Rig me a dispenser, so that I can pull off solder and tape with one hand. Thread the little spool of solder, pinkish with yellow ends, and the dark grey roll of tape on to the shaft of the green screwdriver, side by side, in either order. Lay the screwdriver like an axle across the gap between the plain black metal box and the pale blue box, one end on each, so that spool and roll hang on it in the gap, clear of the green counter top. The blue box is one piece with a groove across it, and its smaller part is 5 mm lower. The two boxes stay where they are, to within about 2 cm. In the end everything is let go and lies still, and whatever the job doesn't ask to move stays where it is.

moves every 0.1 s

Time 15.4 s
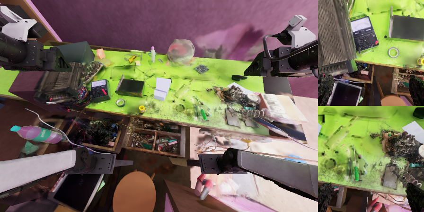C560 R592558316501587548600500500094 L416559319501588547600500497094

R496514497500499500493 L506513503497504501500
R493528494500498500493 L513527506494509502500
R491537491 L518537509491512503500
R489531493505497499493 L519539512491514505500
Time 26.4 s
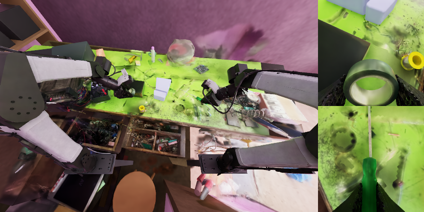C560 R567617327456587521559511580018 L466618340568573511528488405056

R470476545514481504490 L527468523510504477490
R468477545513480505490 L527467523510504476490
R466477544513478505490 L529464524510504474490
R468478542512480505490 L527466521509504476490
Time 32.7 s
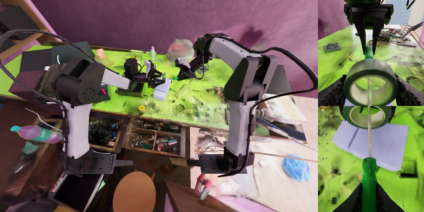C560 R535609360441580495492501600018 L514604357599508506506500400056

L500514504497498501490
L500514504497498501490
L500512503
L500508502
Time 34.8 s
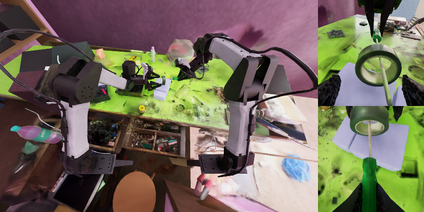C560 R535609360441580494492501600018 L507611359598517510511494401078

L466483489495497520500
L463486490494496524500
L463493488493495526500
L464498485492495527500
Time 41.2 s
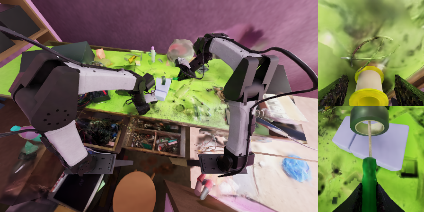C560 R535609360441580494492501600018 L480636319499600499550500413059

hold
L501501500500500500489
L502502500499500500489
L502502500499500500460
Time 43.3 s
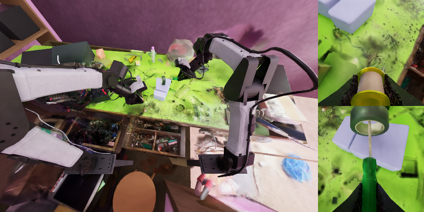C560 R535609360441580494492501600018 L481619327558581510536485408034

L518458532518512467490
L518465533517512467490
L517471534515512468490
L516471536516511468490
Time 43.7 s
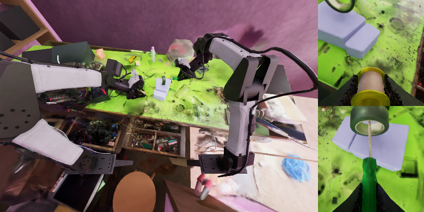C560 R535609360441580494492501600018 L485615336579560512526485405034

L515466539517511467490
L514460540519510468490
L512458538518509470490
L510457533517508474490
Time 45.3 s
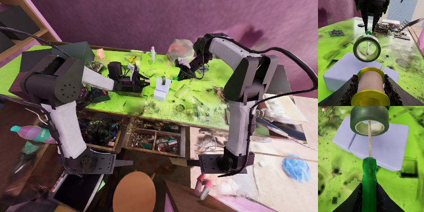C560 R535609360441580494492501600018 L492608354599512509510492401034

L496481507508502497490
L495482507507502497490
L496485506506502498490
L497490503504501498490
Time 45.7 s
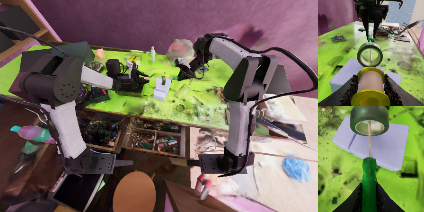C560 R535609360441580494492501600018 L491605355599509508509496400034

L499496500
L501499499
hold
L500502500
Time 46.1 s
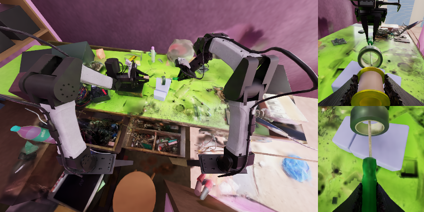C560 R535609360441580494492501600018 L491603356599508508508499400034

L500502500
L500502499
L500502499
L500502500
L500502500
L500502499
L500502499
L505502500
L509501501
L511500501
L512500502
L514500503
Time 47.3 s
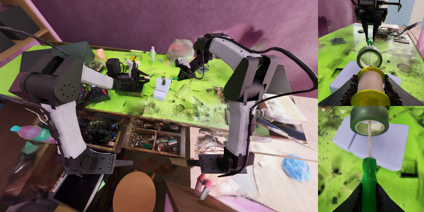C560 R535609360441580494492501600018 L492603355599508508508497400034

L515500504
L514499505
L512497506
L509494506503499500490
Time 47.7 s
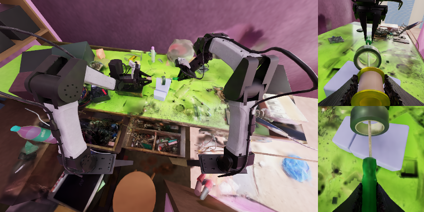C560 R535609360441580494492501600018 L495605355599509507508495400034

L507494506504499500490
L506494506504499500490
L506495505503499500490
L506495505503499500490
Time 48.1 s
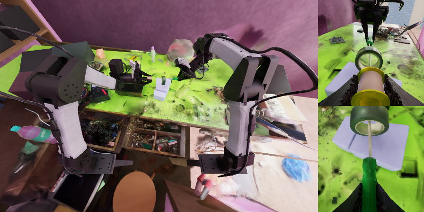C560 R535609360441580494492501600018 L495604356599509508508496400034

L505496504
L503498503
hold
hold
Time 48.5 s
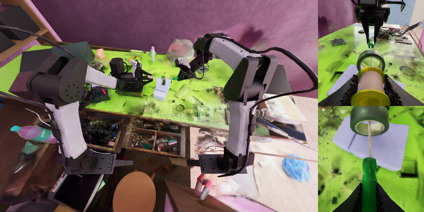C560 R535609360441580494492501600018 L496603356599509508509498400034

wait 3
L503500499
L505500499
L508500499
L509501499
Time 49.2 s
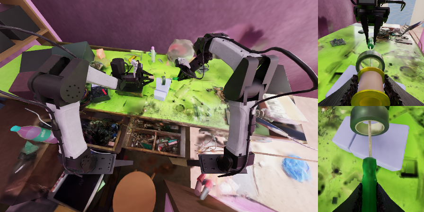C560 R535609360441580494492501600018 L497603356599509508509498400034

L511501500
L512501501
L519501503
L523502503
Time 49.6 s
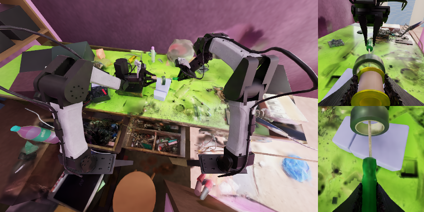C560 R535609360441580494492501600018 L503604356599509508508498400034

L518502503
L516502503
L513501504
L513500505
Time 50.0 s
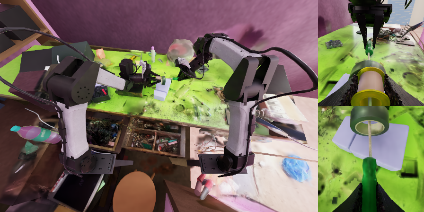C560 R535609360441580494492501600018 L508605357599509508508498400034

L512500503
L510501503
L509502503
L508502503
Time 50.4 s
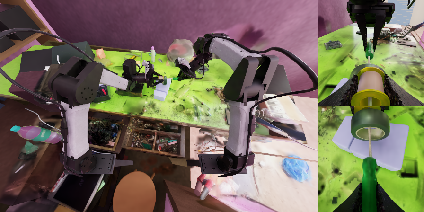C560 R535609360441580494492501600018 L512605357599509508508498400034

L509502502
L508501502
L505500502
L503499501
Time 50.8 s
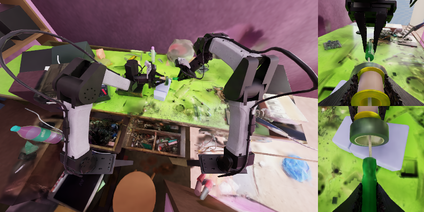C560 R535609360441580494492501600018 L514606357599509508508498400034

hold
hold
L500499501501500500525
L500499501501500500524
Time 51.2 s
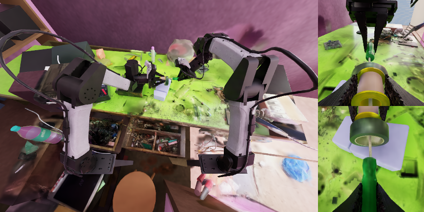C560 R535609360441580494492501600017 L514606357599509508509498400036

L500499500500500500521
hold
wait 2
L485500498
L470499497
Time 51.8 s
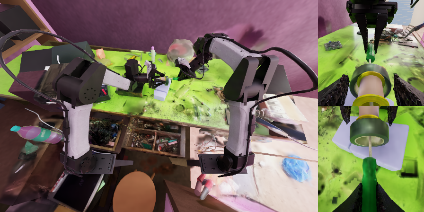C560 R535609360441580494492501600017 L515605358599509508509498400057

L463499495
L453494494
L451484492504502499500
L456478489505503499500
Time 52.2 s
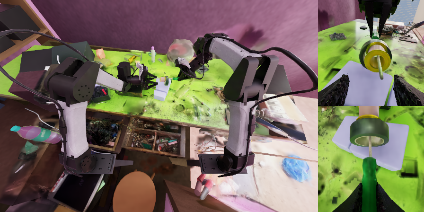C560 R535609360441580494492501600017 L503610358599510511511493401057

R486499500500502498490 L458471487505502501500
R473498500500505497490 L458470484503501504500
R472498500500505496490 L467474484501501505500
R464496500501506496490 L468474481500501506500
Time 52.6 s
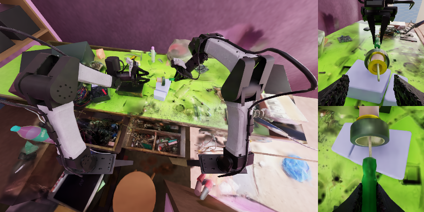C560 R530610359442582494493503600017 L491602358598512514514499401057

R462494502502508494490 L469478477497500507500
R460494505503511493490 L468476472496499507508
R456493507504512493490 L467472469496499507508
R467503510505512494490 L469472467496498507509
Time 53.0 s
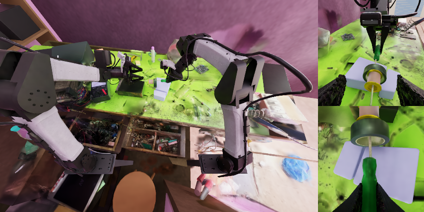C560 R518610357448585494498505600017 L483594355597518517517501401064

R482513513505512495490 L472477468495498507505
R495518514503510495490 L479485473495499506500
R501520513503508497490 L486494479495500504500
R500517514505505499490 L491498485495500502500
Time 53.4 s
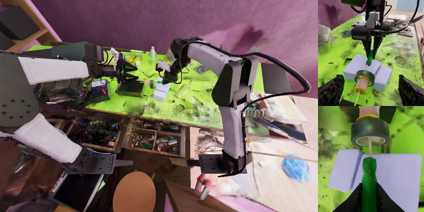C560 R512615357452588498506505600017 L477589349595525518518500402069

R500520511504504499490 L493496489497500501500
R500513511505503499490 L493493491
R499508512506503500490 L493492492
R499508512505502501490 L494491492
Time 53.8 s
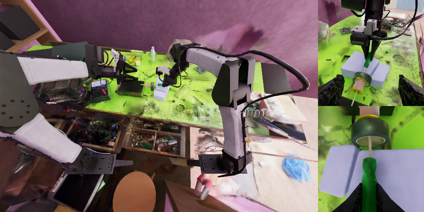C560 R513620357453588499507505600017 L477590349595526517518497402069

R499508510505502500490 L495491493
R498505510505502500490 L497492494
R499507509504502500490 L499497495
R500507509504502500490 L500501497
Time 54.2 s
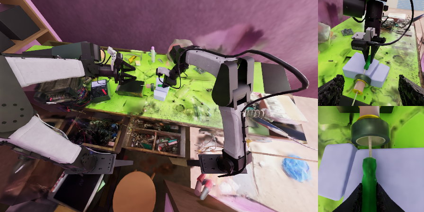C560 R513622357452588500507504600017 L475587348595526518519499402069

R500507509504502500490 L501502498
R499505508503502500490 L501502498
R499503508503502500490 L501501498
R500503508503502500490 L501502499
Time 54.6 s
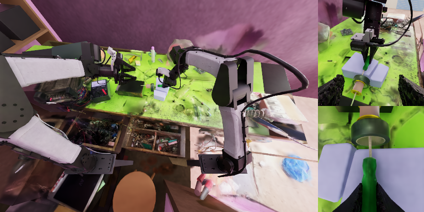C560 R513623358452588500507504600017 L475587347595526518519499402069

R500503508503502500490 L500502499
R500504507503502500490
R499503507503501500490
R500503506
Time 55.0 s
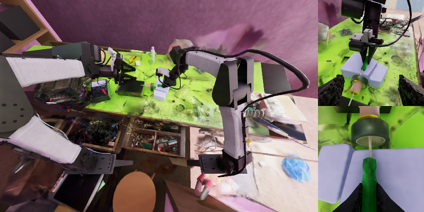C560 R512623358452588501508503600017 L475587347595525517518498402069

R500503505
R501503504
R501503502
R502503501
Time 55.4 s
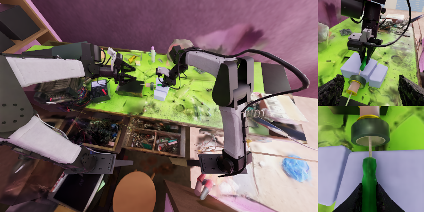C560 R512623359451587503508501600017 L475587347595525517518498402069

R501503499
R502503499
R501503498
R502503498
R501503497
R501502497
R501502498
R501502498
R501502498499500499524
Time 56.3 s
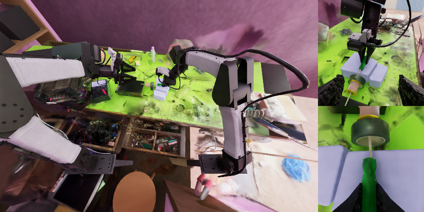C560 R512623360452587504508500600017 L475587347595525517518498402069

R501502498499500499524
R501502498499500499519
R501504497
R500503497
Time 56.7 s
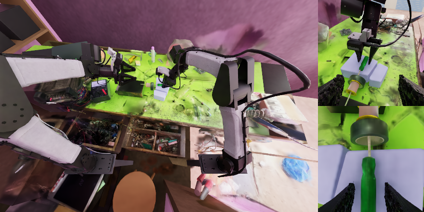C560 R513623360452588505509499600040 L475587347595525517518498402069

R500503497
R503493497
R506483498
R511467497499500500514
R515453498499500500514
R518441500501500501524
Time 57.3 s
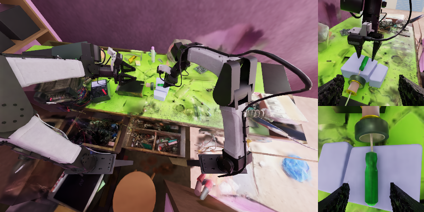C560 R515617360453588503510502599057 L475587347595525517518498402069

R520435499502499502517
R515451494501498501508
R508466492501497501500
R502479491500497501500
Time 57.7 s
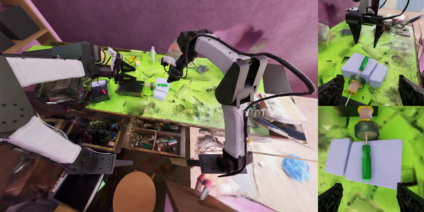C560 R520608360454589503511503599070 L475587347595525517518498402069

R500481494501497502500
R498480497503498503500
R497481499504498503500
R497483499504498503500
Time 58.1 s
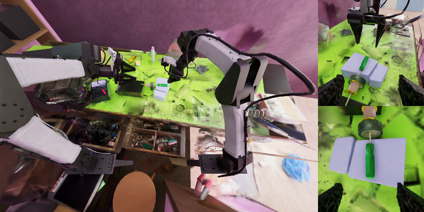C560 R520607359454589502510503599070 L475587347595525517518498402069

R498483499503499503500
R498486500503499503500
R497490500
R497496500
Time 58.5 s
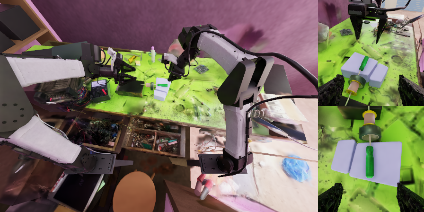C560 R520603359453588504509500600070 L475587347595525517518498402069

R498500500
R499502500
R499502500
R499502500
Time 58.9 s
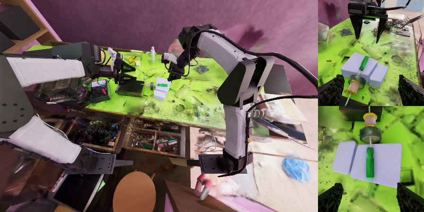C560 R520602359452588504509500600070 L475587347595525517518498402069

R500502501
R500502501
R500502500
R500502500
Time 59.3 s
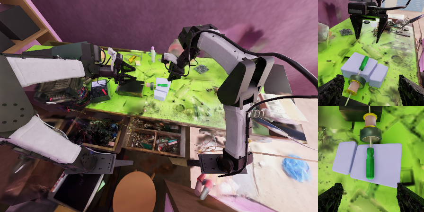C560 R520602359452588504509500600070 L475588347595525517518498402069

R500502500
R500503500
R500502500
R501503500
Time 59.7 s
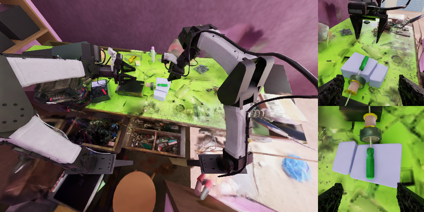C560 R520602359452588504509500600070 L475588347595525517518498402069

R501502500
R500502500
R500502500
R500502500
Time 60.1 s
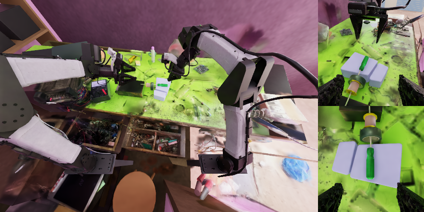C560 R520602359452588504509500600070 L475588347595525517518498402069

R500502500
R500502500
R500502500
R500502500
done
